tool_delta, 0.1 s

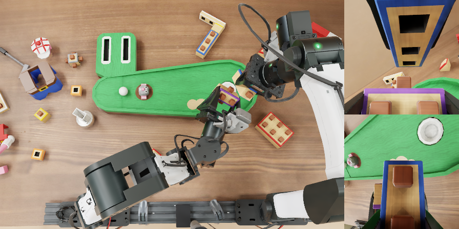R 176 690 282, -41 90 13, 84 43 -32, 31. L 140 737 270, 36 -2 93, 84 45 -31, 64. Camera 907, -1 96 28, 100 1 0

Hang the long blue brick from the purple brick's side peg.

R500500500500500500488 L500501502500499499487
